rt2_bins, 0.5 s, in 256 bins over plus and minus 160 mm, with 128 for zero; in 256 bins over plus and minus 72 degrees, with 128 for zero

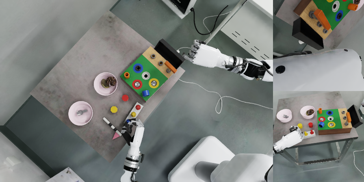R 507 -211 200, 60 22 -77, 48 67 57, 29, tips -39 125 190, -45 172 208, -50 121 152, -70 125 143, -91 131 136. L 476 171 66, 87 -17 -47, -9 -98 18, 11, tips 22 105 200, 22 153 212, 33 118 159, 55 122 155, 77 127 151. Camera 441 145 1001, 12 -11 -99, -69 -73 0

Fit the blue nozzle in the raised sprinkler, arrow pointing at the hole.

0 128 128 128 128 128 128 167 128 128 128 128 128 128 128 128 128 128 128 128 128 128 128 135 114 155 120 151 135 255 128 128 128 128 128 128 128 128 128 128 128 128 128 128 128
